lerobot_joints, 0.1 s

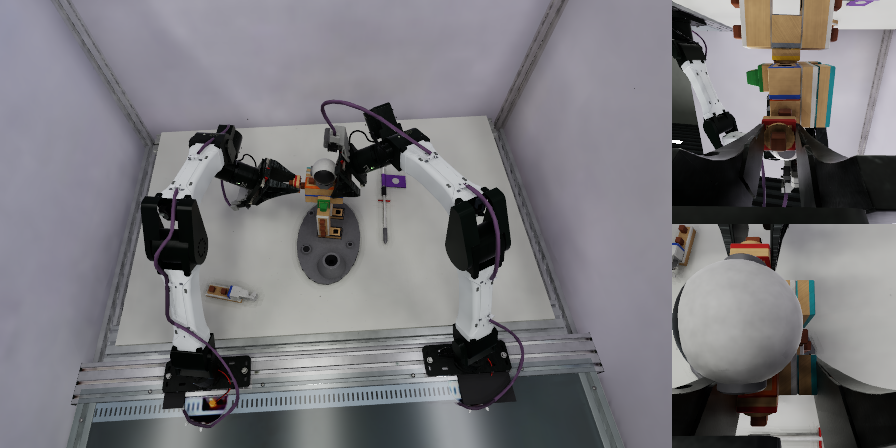R joints 22 115 102 -41 -49 -44, 406 -17 177, 7 85 -53, 99 -10 -4, 63. L joints -9 124 108 -73 59 -92, 396 84 190, -12 -85 -51, 99 -12 -2, 31. Camera -179 4 974, 50 -2 -86, -6 -100 -1
{"right_j1.pos": 21.9, "right_j2.pos": 115.1, "right_j3.pos": 102.0, "right_j4.pos": -40.7, "right_j5.pos": -48.7, "right_j6.pos": -43.9, "right_grip.pos": 67, "left_j1.pos": -8.6, "left_j2.pos": 124.0, "left_j3.pos": 108.1, "left_j4.pos": -73.2, "left_j5.pos": 58.7, "left_j6.pos": -91.9, "left_grip.pos": 33}

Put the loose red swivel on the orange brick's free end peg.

{"right_j1.pos": 21.8, "right_j2.pos": 115.2, "right_j3.pos": 101.8, "right_j4.pos": -39.9, "right_j5.pos": -49.8, "right_j6.pos": -44.0, "right_grip.pos": 23, "left_j1.pos": -8.1, "left_j2.pos": 124.5, "left_j3.pos": 107.3, "left_j4.pos": -72.9, "left_j5.pos": 57.3, "left_j6.pos": -92.6, "left_grip.pos": 0}
